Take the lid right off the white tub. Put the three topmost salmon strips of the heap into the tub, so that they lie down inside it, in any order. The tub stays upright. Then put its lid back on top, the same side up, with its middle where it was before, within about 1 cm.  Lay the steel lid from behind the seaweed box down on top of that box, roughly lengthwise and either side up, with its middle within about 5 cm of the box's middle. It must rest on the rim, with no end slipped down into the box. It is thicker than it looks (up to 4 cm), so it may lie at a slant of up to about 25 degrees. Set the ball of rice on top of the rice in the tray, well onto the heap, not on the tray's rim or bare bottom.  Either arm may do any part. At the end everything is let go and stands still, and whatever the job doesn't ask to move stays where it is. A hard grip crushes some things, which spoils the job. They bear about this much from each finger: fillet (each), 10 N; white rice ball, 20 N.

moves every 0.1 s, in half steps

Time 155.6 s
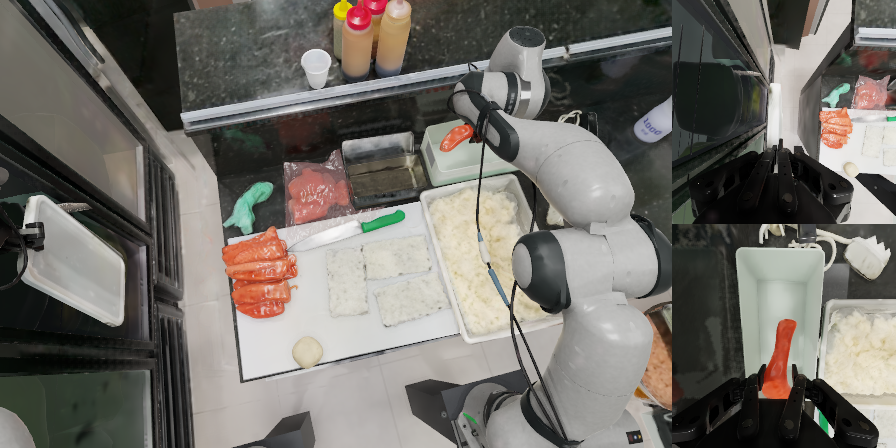C571 R591746400500600499522499403046e594647284 L363676298497599515597499524005e440616194

R501498496
R501498496
R501498496
R501498496
R501498496
R501514496
R501528498
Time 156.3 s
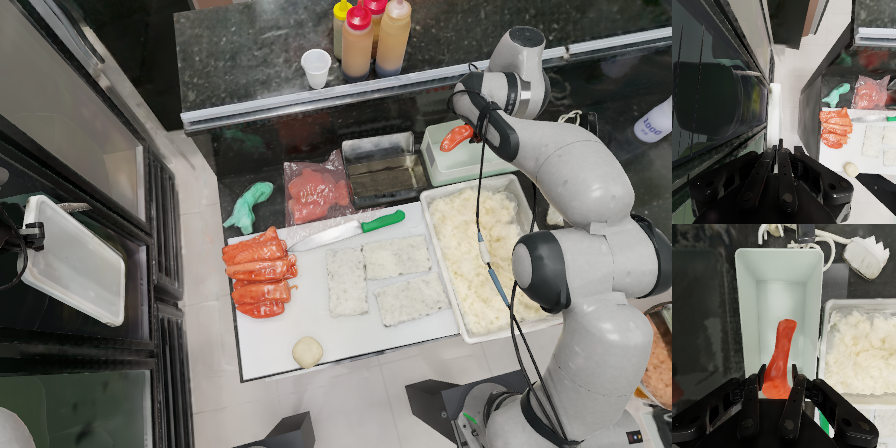C571 R591747400500600499522499402046e594648284 L363676298497599515597499524005e440616194

R499562497
R499592502
R498626506
R497648510
R497646510
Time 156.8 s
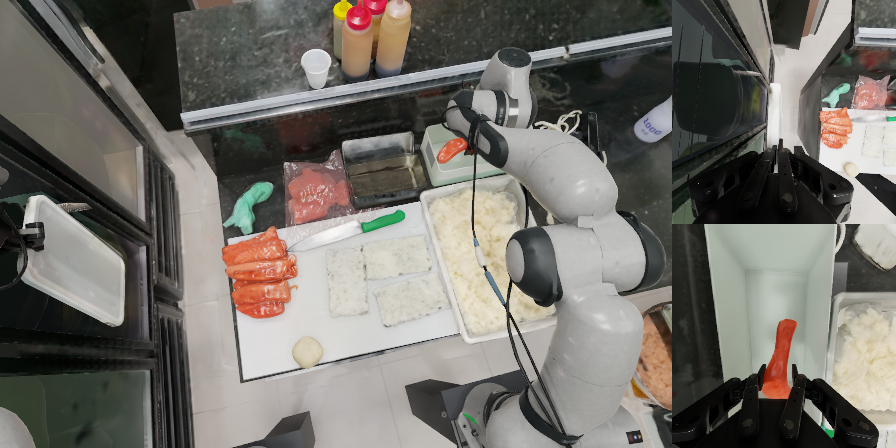C571 R592764399501600497522497402046e593653288 L363676298497599515597499524005e440616194

R495634511
R494602513506500502500
R494574513505500504500
R493550515505500504500
R493538517505500504500
